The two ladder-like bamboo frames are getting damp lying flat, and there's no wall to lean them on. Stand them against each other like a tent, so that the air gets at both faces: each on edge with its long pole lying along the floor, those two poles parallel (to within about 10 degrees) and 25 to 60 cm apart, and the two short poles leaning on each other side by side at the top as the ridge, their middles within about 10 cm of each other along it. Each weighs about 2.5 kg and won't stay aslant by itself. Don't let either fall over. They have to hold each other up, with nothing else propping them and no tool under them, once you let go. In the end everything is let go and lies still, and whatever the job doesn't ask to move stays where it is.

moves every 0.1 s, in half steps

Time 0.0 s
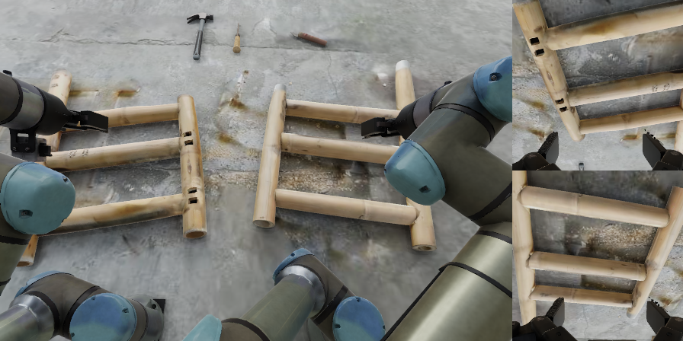C560 R571634350499589546400499501087 L406633354502589546400500504087

R500506504500504500500 L500506504500496500500
R499510508498508502500 L497510506498492498500
R498524520496516504500 L494524515496482496500
R499534526493524507500 L492532521495476493500
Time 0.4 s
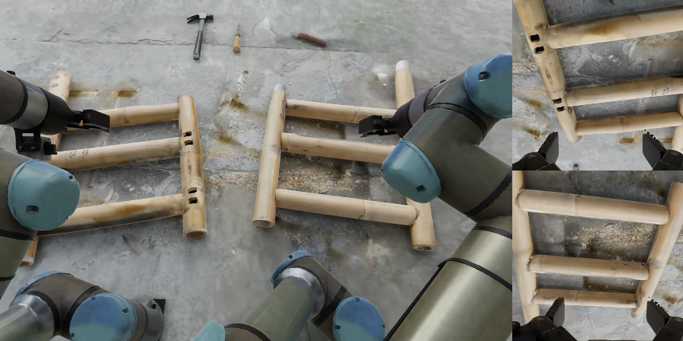C560 R571636352501590545400497507087 L406636356501589545400502497087

R496548538493534509500 L491548531493466493500
R498556542493538509500 L488554535491460491500
R495566552491546511500 L485566543489452489500
R496572556489550511500 L483570545489448489500
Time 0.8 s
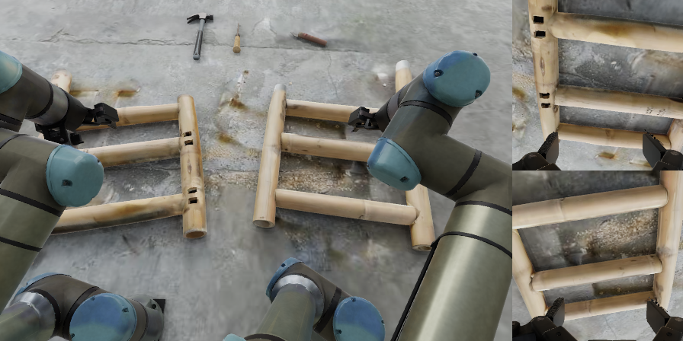C560 R571646360506592539406492533087 L403646362495592539405507471087

R494582562486556515500 L481580550487442487500
R493586564486558515500 L480584552487440487500
R493590568486562515500 L480590554488436485500
R493590572486562515500 L482592556487434487500
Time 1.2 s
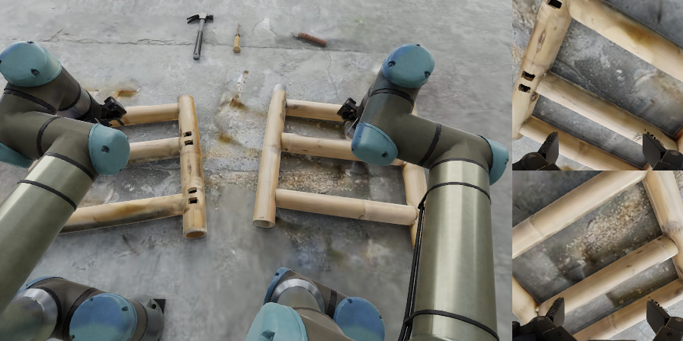C560 R569662372510596527426489566087 L400662372490596528424511436087

R493592572486564515500 L480594556486434484500
R493594572486564515500 L480592558486434484500
R493594570486564515500 L480592556488436485500
R493594568486560515500 L482592556487436487500
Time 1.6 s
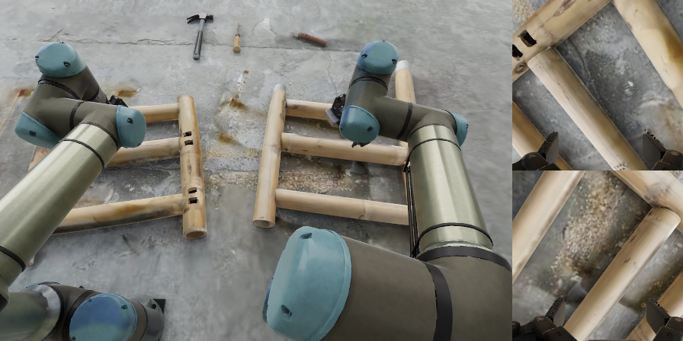C560 R568677384510598516455490589087 L397677381490598516454510412087

R493590564489558513500 L484590553487440487500
R493588564489556513500 L485586551487442487500
R494580558489550511500 L487580545489448487500
R494578554489546511500 L485576543491452489500
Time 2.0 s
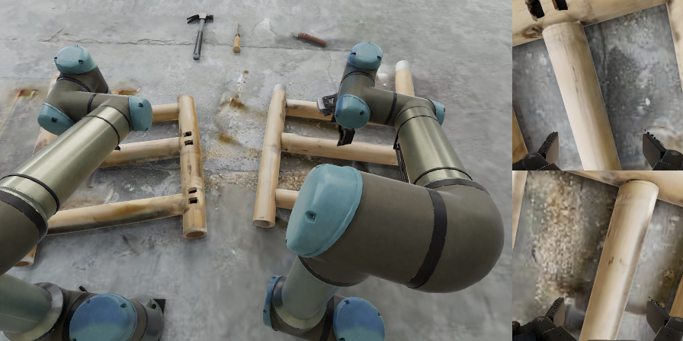C560 R567694395505600506490495599087 L394693390494600505490505401087

R494568542491538509500 L488568535493460491500
R494564536493534507500 L491562531493466493500
R495550526495522506500 L494550521495476493500
R498544520498516504500 L496542518496482496500
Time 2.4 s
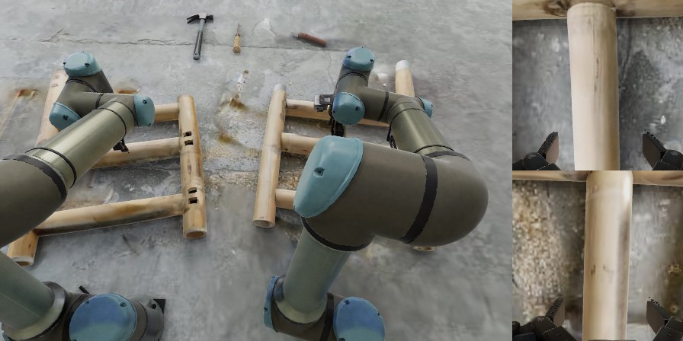C560 R566706402501600500513500599087 L392706396499600499514499401087

R499530510500506502500 L497528510500492498500
R500522504 L499520506
R500510500 L498508500
R500506500 L498506500
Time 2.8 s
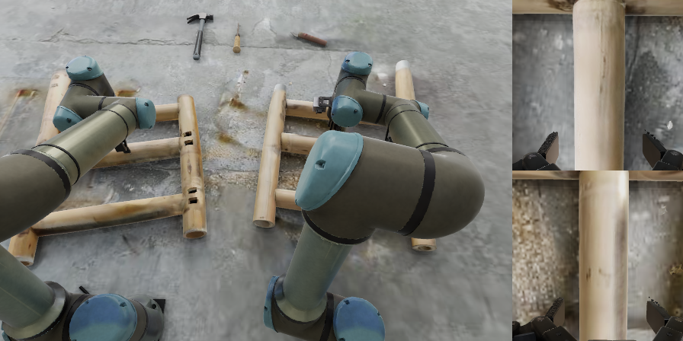C560 R566710403500600500515500599087 L392709397500600499516499401087

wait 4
R504504500 L496504500
R508508499498500498500 L494508499500500504500
R518518498499502494500 L484518496497500508500
R524526497497502490500 L479526494497500510500
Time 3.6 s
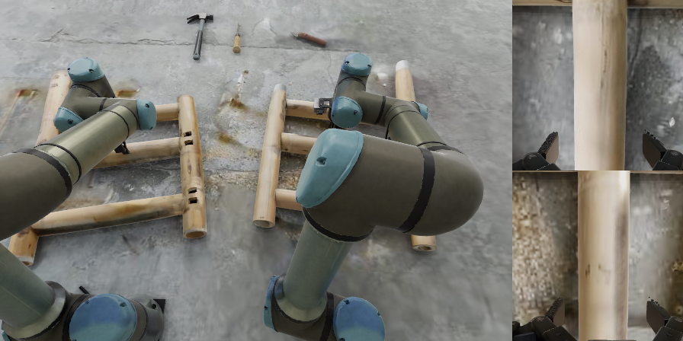C560 R568712403503600499515500599087 L390711397497600499516499401087

R533530495499500488500 L473532493497500512500
R537532494497500488500 L469532493499500512500
R541532492499500488500 L463532492499500512500
R545530493497500490500 L463532492497500512500
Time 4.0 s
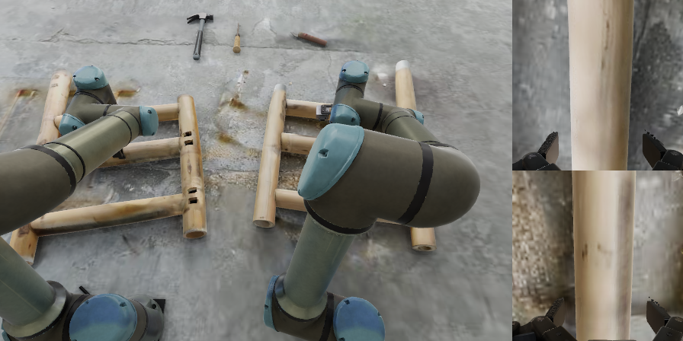C560 R575717402511599498515500599087 L384717395490599498516499401087

R545530493499500492500 L461530492497500510500
R545530493 L461530492497500506500
R541530492 L463530492
R539528492 L466530494
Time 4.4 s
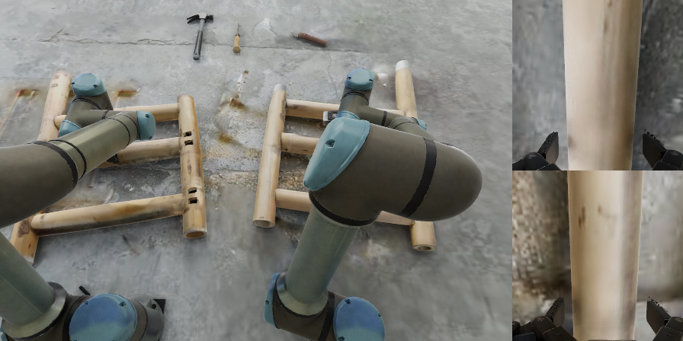C560 R583722401513599498515500599087 L377722394486599496516499401087

R531530493 L472530495
R527530495 L476530496
R517528496 L485528494
R510526497 L492526497
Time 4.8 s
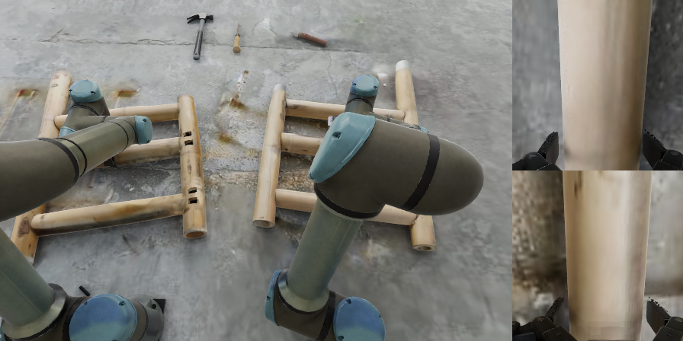C560 R587727400513599498515500599087 L373727393486599496516499401087

R502520498 L496520498
R500514498 L498516500
R500506498 L498506498
L500504500
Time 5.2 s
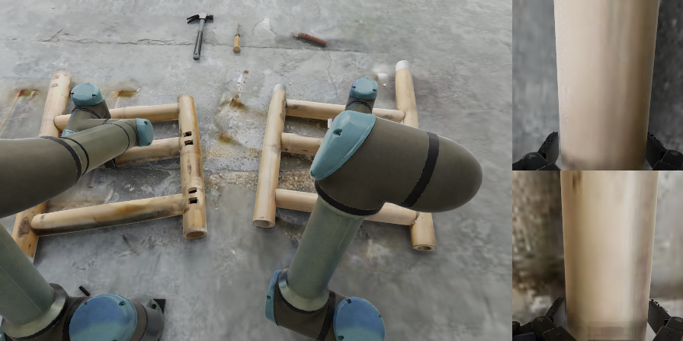C560 R587730400513599498515500599087 L373730393486599496516499401087

hold
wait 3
R500500500500500500494 L500498500500500500494
R500500502500500500494 L500498500500500500494
R500500502500500500488 L500498500500500500488
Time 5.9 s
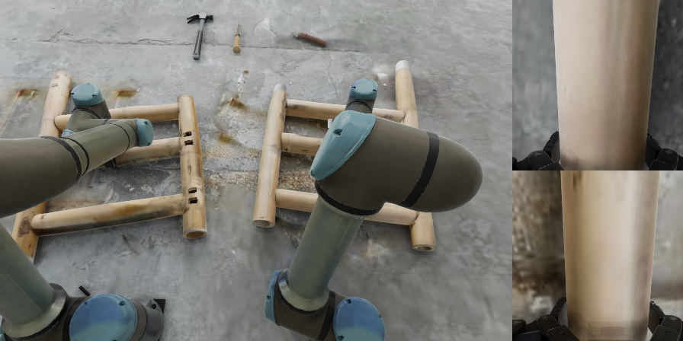C560 R587730400513599498515500599081 L373730393486599496516498401081

R500500502500500500494 L500498500502500500494
R500498502500500498460 L500498500502500500460
R500498502500500498460 L500498498500500500460
R500498500500500500460 L500498498500500500460
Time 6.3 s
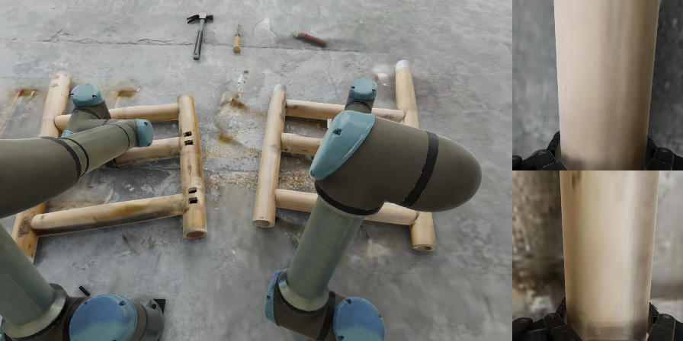C560 R587730400514599498515500599074 L373730393486599497516499401077

R500498500500500500460 L500498498500500500460
hold
hold
hold
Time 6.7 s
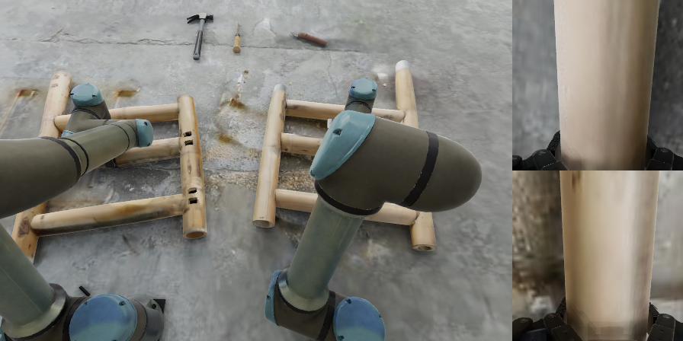C560 R587730400514599497515501599074 L373730393486599497516499401076

R500496500 L500496500
R500492500 L500494500
R500480500 L500482500
R502470502 L500470502
R502456504 L502456504
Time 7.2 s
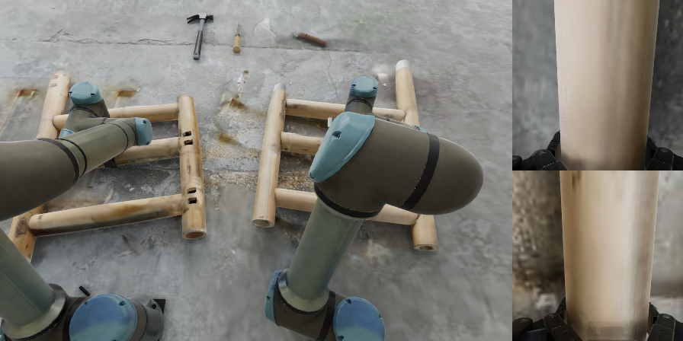C560 R587727399513599497515501599074 L373727392486599496516498401076

R503448506 L501448506
R502448504 L501450506
R504454504 L499454506
R502468502 L499466506
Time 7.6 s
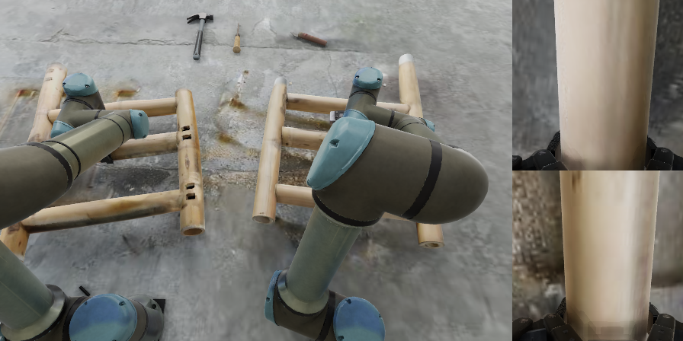C560 R587719399513599497515501599074 L373720392486599496516498401076

R504476504 L499476506
R502488504 L499486506
R504490504 L499490506
R502494504 L499492506
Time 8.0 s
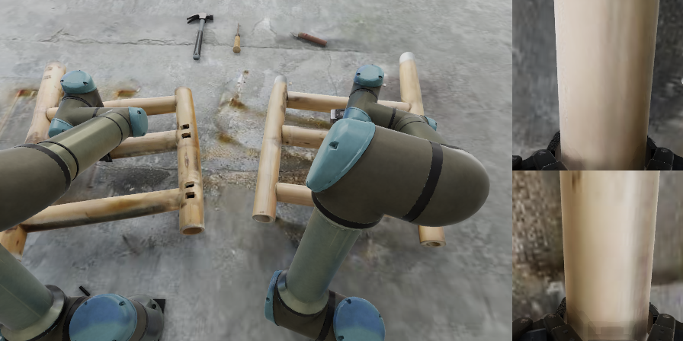C560 R587718400514599497515501599074 L373718393486599496516498401076

R502494504 L499494506
R504494504 L499494506
R504494504 L499494506
R502494502 L499494506
R502496502 L499494506
L500494504
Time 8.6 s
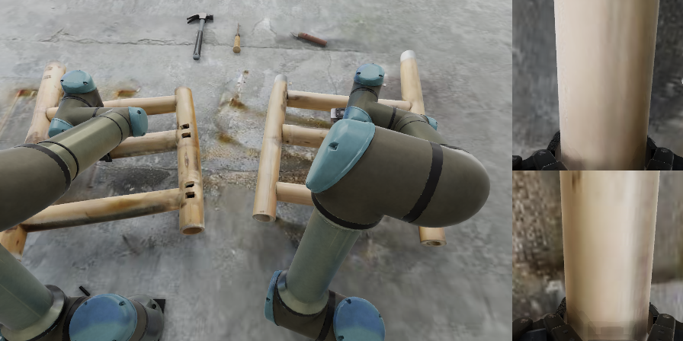C560 R587717400514599498515500599074 L373718393486599496516498401076

L500494504
L500494504
L500494504
R496498500500500502490 L503490506
R494494501500498504490 L505486507502500498490
R484484502501498508490 L511476509503500492490
R479474504503496510490 L513468511503502488490
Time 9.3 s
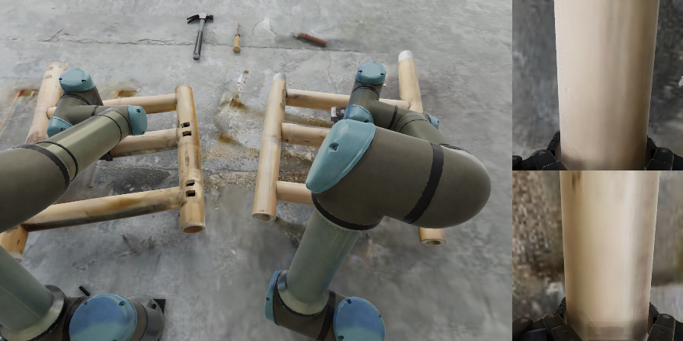C560 R586716400511599498514501599074 L375716393489599496516498401076

R469464505503496514490 L517460514503502486490
R467460507502494518490 L519456512504502484490
R461454508504496521490 L525450515506500481490
R459454506504494523490 L525446515506502479490
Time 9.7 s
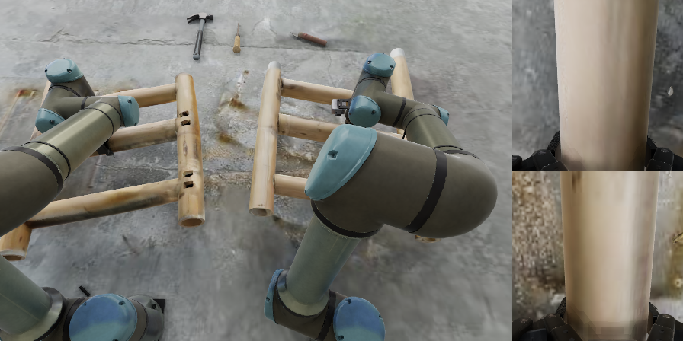C560 R580708401499600500512500599074 L378709395500600498515498401076

R455450505504494523490 L527444515506502479490
R455450505503492524490 L527442513506502477490
R453446505503494526490 L531442513507500475490
R451446505503494528490 L533438513507502473490
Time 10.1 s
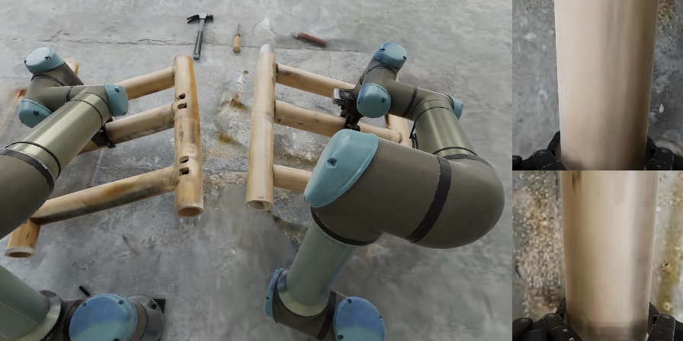C560 R571699402484599501507500600074 L384700396515599501514499401076

R445444504503494530490 L535438514505502472490
R443444504503494530490 L535436514507502473490
R439442504503496530490 L539436514507500471490
R439442502503496530490 L539436512507500471490
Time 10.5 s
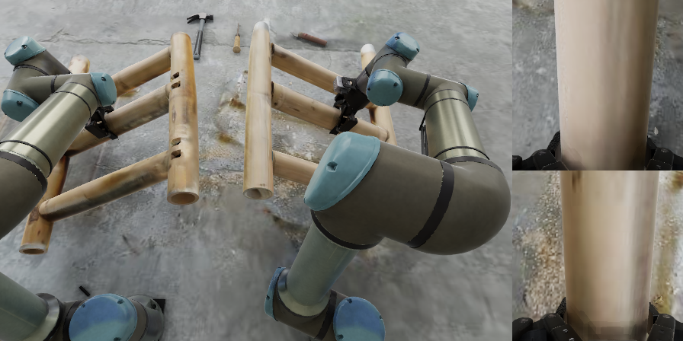C560 R561689403465594502504499600074 L391690398532595503513499401076

R436442501503496532490 L543434511505500468490
R436442501503496532490 L543434511507500471490
R432444501503498532490 L547434509507498469490
R430446501503498532490 L547436509507498469490
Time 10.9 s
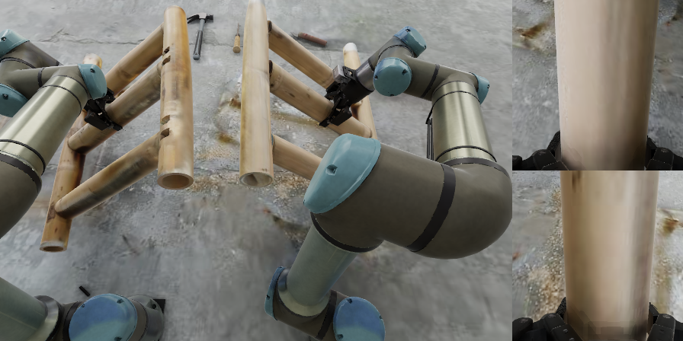C560 R550679403447585502502499600074 L399680399550586506513499401076

R428448500503496532490 L550438505505500468490
R428448500501496532490 L550438503507500469490
R426454498501496530490 L550442501507500469490
R424458498501498530490 L552444499507500469490
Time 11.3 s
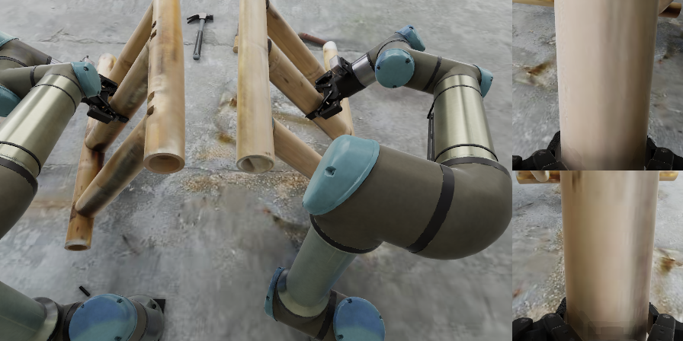C560 R537670403432573502500498600074 L408670399566575509513500401076

R420466494501496530490 L555452498507502469490
R416468491499496530490 L559456494505502468490
R411478487499496528490 L565464495505504470490
R407484484499496528490 L569470493505504470490
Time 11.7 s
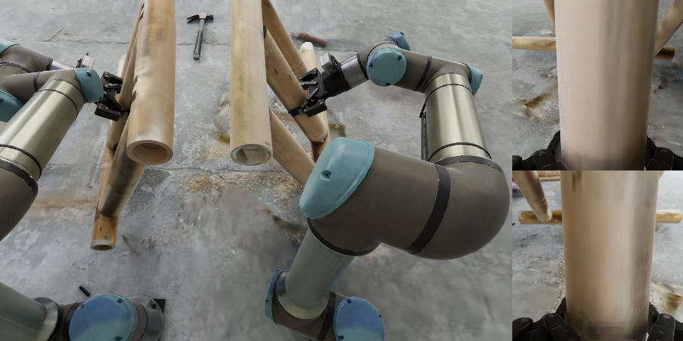C560 R522665401420560500498498600074 L418664398579561509512500401076

R404494480499496526490 L575478492507506473490
R404494478499494526490 L575484490505506472490
R412502477498496522490 L571490491504508478490
R418502477500496520490 L565492493504506478490
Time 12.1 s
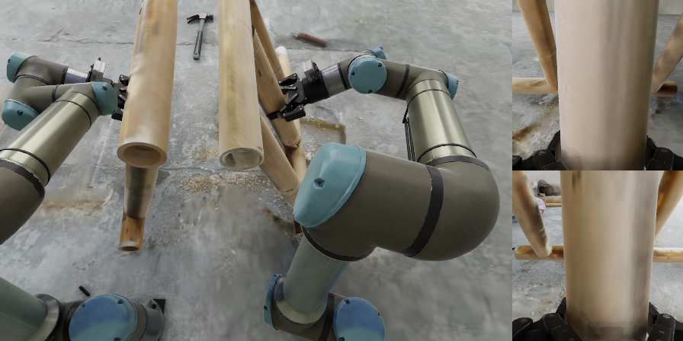C560 R506665398412548497495497600074 L431663396587548507508500400076

R439506484499498514490 L549496497503506486490
R455500487499496510490 L536496498501504488490
R478500496 L518496500501502494490
R488502497 L510492501
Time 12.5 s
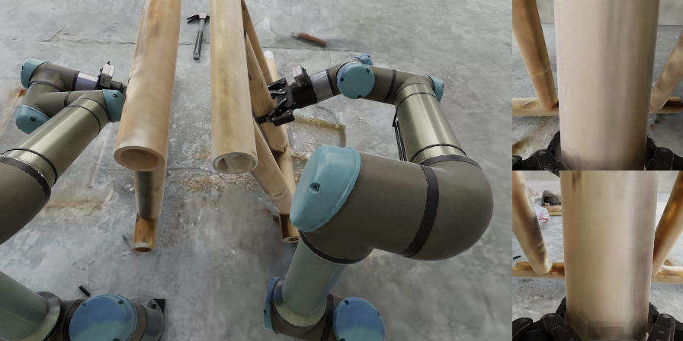C560 R499666395410544495493498600074 L437663395590543505506500400076

L504492502
L502492502
L502492502
L502492502
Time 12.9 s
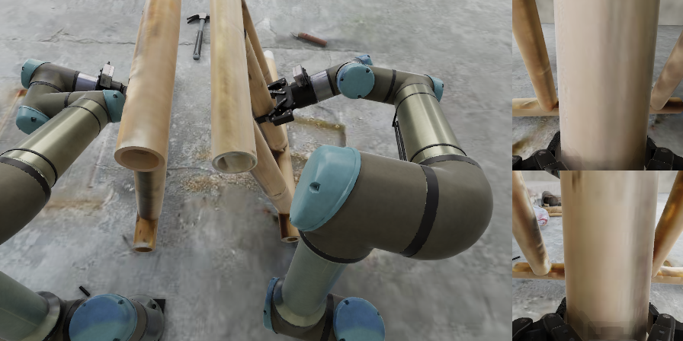C560 R499665396410543495493498600074 L437663395590543505506500400076

L502492502
L502492502
L504494502
R498504500 L504494502
R498508500500502498490 L506498503502500500490
R496512500 L508502503
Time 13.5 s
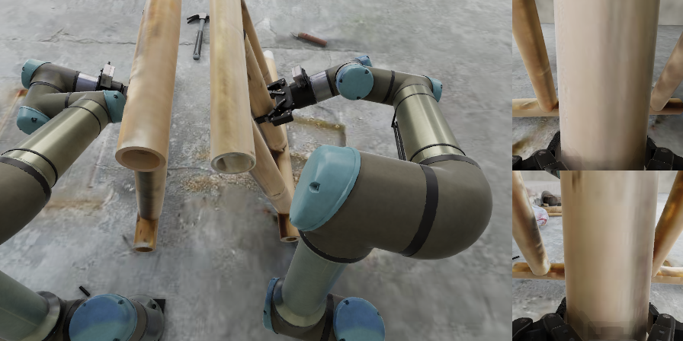C560 R498666396410543496494498600074 L437664395590544505506500400076

R494514497500500496490 L510508503502500502490
R492514497 L510508503
R492518497500500496490 L510510503502500504490
R494520497 L510508503
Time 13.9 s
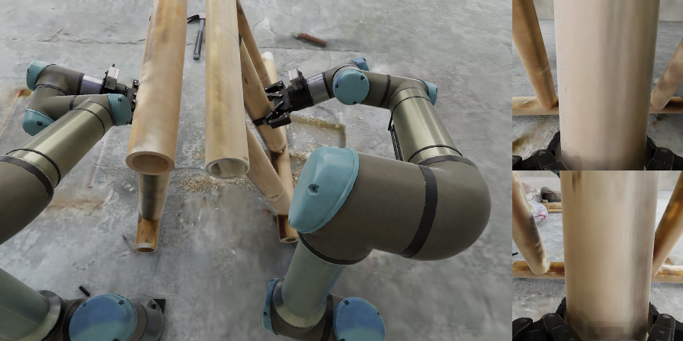C560 R497669396411545496494497600074 L438666395589546506506501400076

R494518497500502496490 L510508503502500504490
R494516497500500496490 L510506501
R494514497 L508506501502500502490
R494510499500500496490 L508504501502500502490
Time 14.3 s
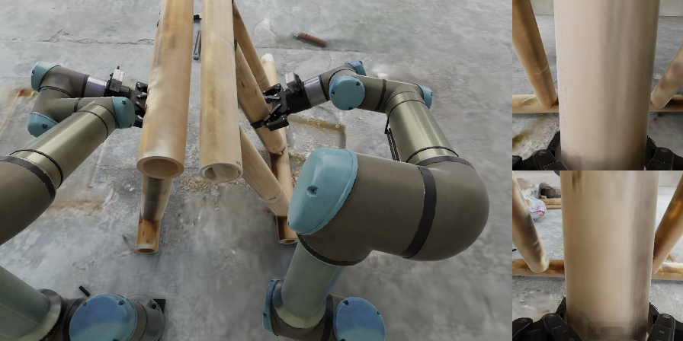C560 R496672396412547496494497600074 L440669395588548506506501400076

R496510498 L508500503
R496508498 L508498503
L506494503
L504496502
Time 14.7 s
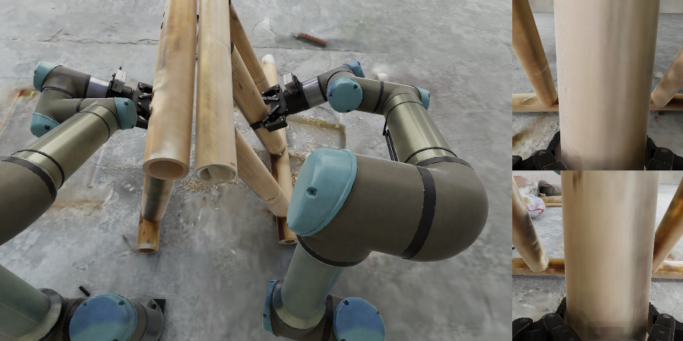C560 R495673396412548497494497600074 L440669396587549506506501400076

L504496502
L502494502
L502494500
L502494500
L502494500
L502492502
L502492502
L502492502
R500502498498500498514 L502492502502500500514
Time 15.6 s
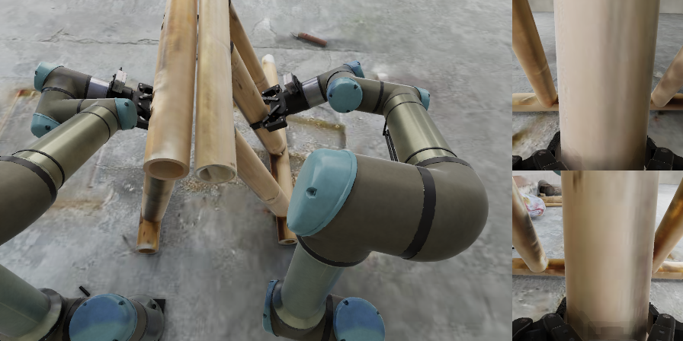C560 R495673396412548497494497600074 L440670395587549506506501400076

R500502498498500498514 L502492502502500500511
R502500498500500498514 L502490502502500500511
R502500500500500500510 L500494502500500500506
R512494499500500498500 L492492501500500502500
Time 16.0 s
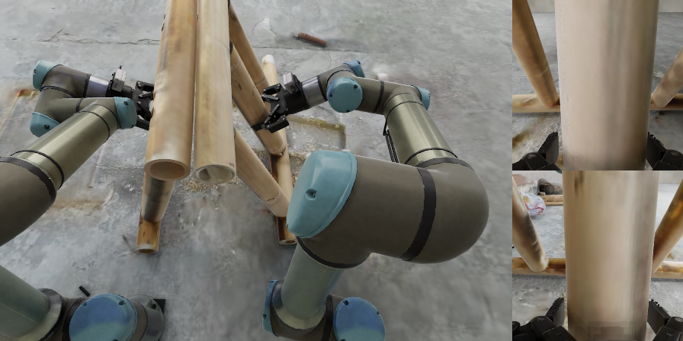C560 R496672395412548497494497600087 L440668396587549506506502400087

R518490500498500496500 L482488498500500504500
R542472502501500490500 L458470498499500510500
R558458504501500486500 L440458496499500514500
R578446504502500482500 L422444496500500518500
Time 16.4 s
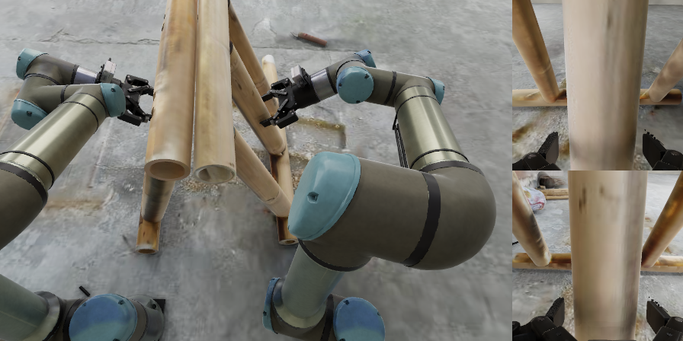C560 R503667396416554497494497600087 L433663395584554505506501400087

R584442503500500480500 L416444493500500520500
R580446502502500480500 L420444496500500518500
R572450503502502482500 L428452495498500516500
R548466503501500488500 L450466497499500510500
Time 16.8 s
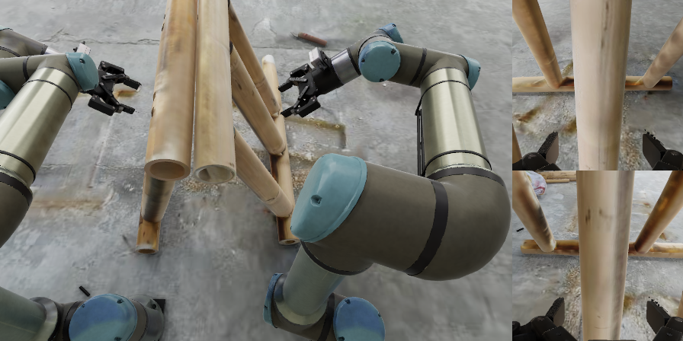C560 R517657396422563497494497600087 L419653394577563505505501400087

R534476502501500492500 L466478496499498508500
R514492499 L486490499
R508498501 L492496499
hold
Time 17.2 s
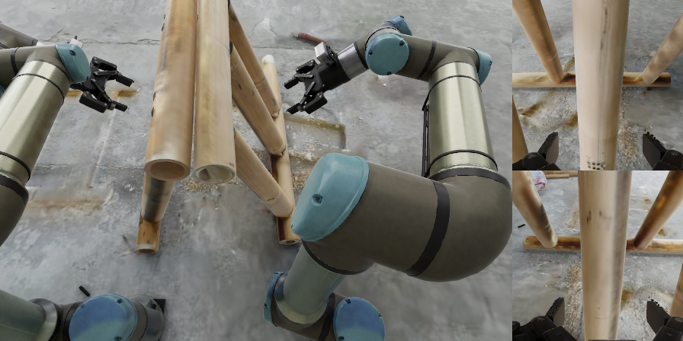C560 R520655396424565497494497600087 L416651394576565506506502400087

hold
hold
hold
hold
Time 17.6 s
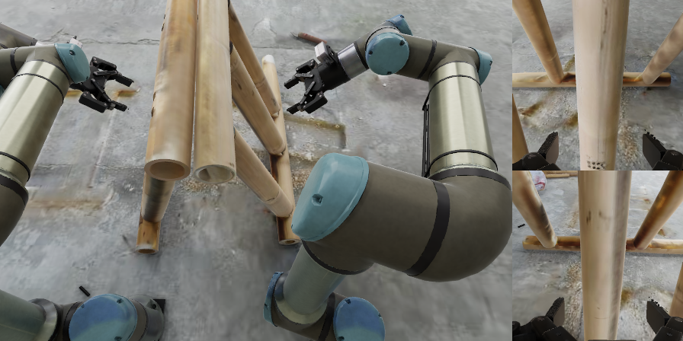C560 R520655396424565497494497600087 L416651394576565506506501400087

hold
hold
hold
hold
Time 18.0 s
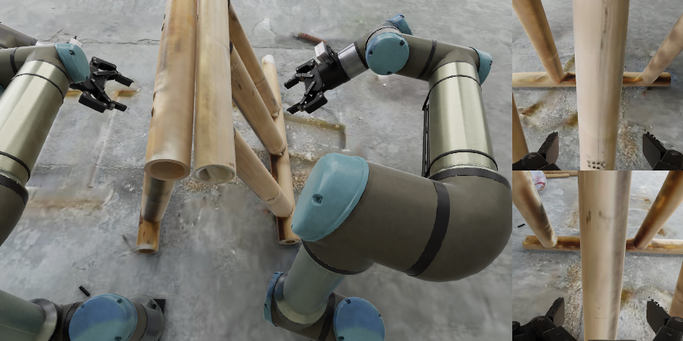C560 R520655396424565498494497600087 L416651394576565506506501400087

hold
hold
hold
hold
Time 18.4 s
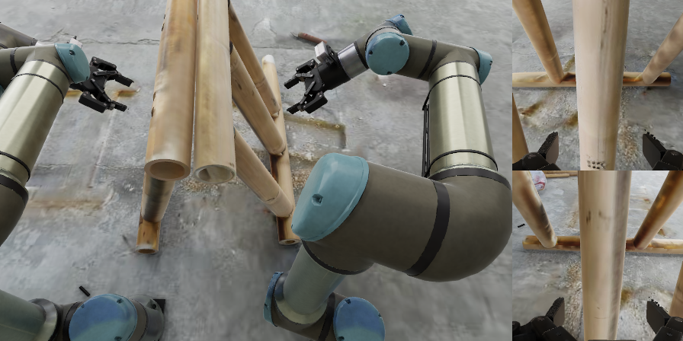C560 R520655396424565498494497600087 L416651394576565506506501400087

done
